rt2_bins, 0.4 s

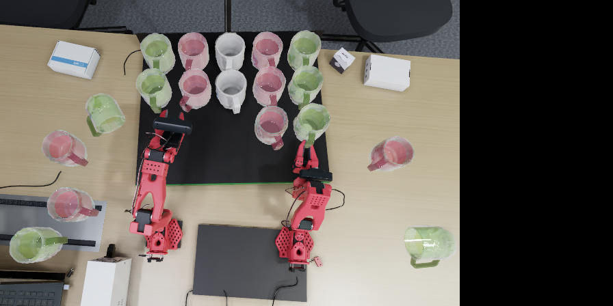R 268 -208 66, 100 -8 -3, -8 -100 -1, 11. L 290 162 182, 84 -9 -53, -12 -99 -1, 35. Camera 2 0 919, 25 1 -97, 6 -100 0

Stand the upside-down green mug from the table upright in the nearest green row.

0 128 121 129 128 126 125 176 128 128 128 128 128 128 176
